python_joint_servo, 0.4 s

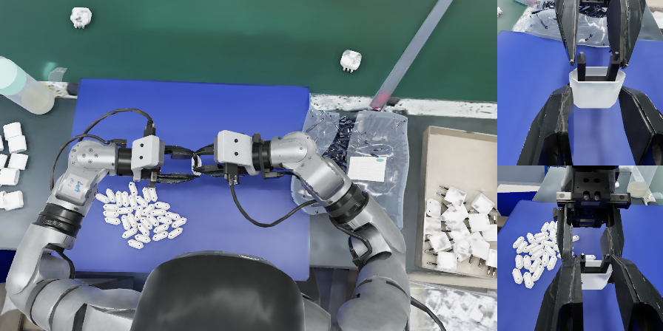R joints -44 -23 36 -6 24 26 49, 242 89 135, -6 94 -33, 100 7 4, 23. L joints -19 62 -19 3 -38 -3 -68, 240 104 104, 7 -93 -35, -100 -8 1, 33. Camera 105 -4 725, 22 1 -97, 6 -100 0
right.servo_j([-0.774, -0.408, 0.624, -0.105, 0.423, 0.457, 0.862])
right.gripper.move(0.023)
left.servo_j([-0.328, 1.074, -0.327, 0.049, -0.669, -0.050, -1.191])
left.gripper.move(0.033)

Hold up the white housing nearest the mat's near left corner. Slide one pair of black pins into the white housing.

right.servo_j([-0.769, -0.405, 0.627, -0.103, 0.417, 0.453, 0.860])
right.gripper.move(0.035)
left.gripper.move(0.000)
